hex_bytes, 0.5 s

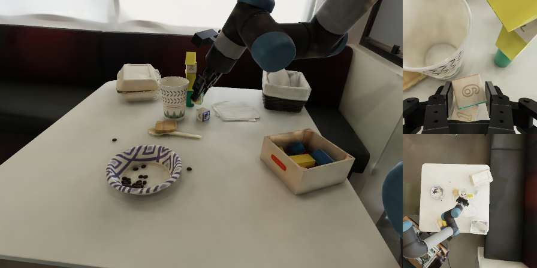R 3 277 679, -43 87 24, 50 0 87, 33. Camera 355, 2 52 85, 100 -3 0

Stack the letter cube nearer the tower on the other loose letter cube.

7DE7EE7CE78E8118D8FEF
